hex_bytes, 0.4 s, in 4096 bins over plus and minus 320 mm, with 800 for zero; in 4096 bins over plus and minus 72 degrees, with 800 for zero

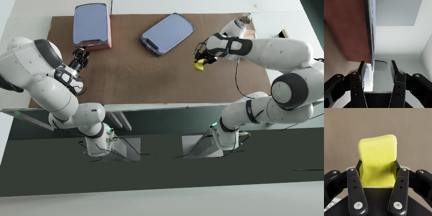R 249 939 675, -37 93 4, 92 37 -11, 51. L -483 925 757, 37 0 93, 0 -100 0, 50. Camera 1041, 1 93 36, 100 -1 0

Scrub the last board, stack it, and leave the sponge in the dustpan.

800800800800800800DE580D8088EC7FA82D7FF6D7
